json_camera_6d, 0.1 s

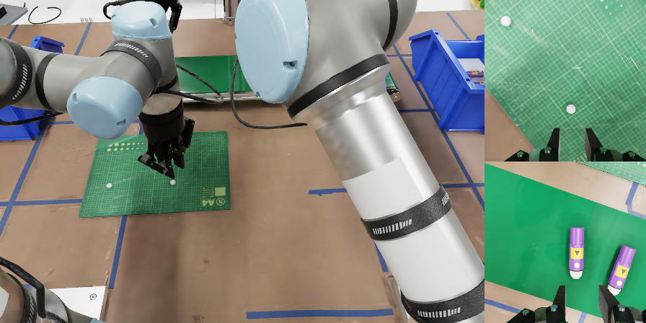R -200 -280 874, 1 65 76, -92 30 -24, 33. L -137 13 734, 1 65 76, 53 -65 55, 26. Camera 631, -1 -65 -76
{"right": {"position": [-0.200, -0.280, 0.874], "rotation": [0.383, 0.703, -0.599, -0.924, 0.297, -0.242], "gripper": 0.033}, "left": {"position": [-0.137, 0.013, 0.734], "rotation": [-0.846, -0.403, 0.350, 0.533, -0.646, 0.546], "gripper": 0.026}}

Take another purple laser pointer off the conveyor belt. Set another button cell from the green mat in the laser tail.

{"right": {"position": [-0.193, -0.256, 0.882], "rotation": [0.377, 0.705, -0.601, -0.926, 0.292, -0.238], "gripper": 0.032}, "left": {"position": [-0.142, 0.023, 0.751], "rotation": [-0.846, -0.403, 0.350, 0.533, -0.646, 0.546], "gripper": 0.026}}
